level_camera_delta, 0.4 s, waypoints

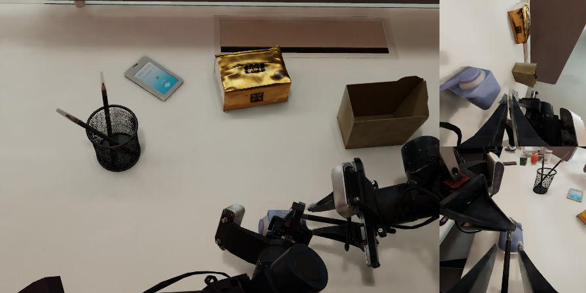R 181 758 305, -86 50 -1, 1 4 100, 33. L 141 746 304, 31 44 84, 19 -90 40, 9. Camera 866, 3 87 50, 100 -3 0

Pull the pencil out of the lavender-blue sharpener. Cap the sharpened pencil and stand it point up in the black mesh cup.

R537448502502503500501 L486491500499501497491
